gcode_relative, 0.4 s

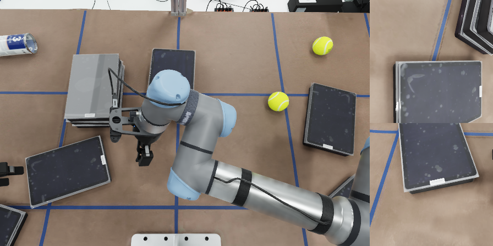R 378 112 100, -12 35 -93, 99 15 -8, 87. L 290 440 117, 18 -56 -81, 25 -77 59, 88. Camera 195 -15 793, 35 -2 -94, -1 -100 2

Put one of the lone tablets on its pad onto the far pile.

T1 G91 G1 X-2.2 Y33.3 Z-5.9 A1.2 B-1.3 C3.4 S87.5
T2 G91 G1 X1.1 Y0.9 Z0.2
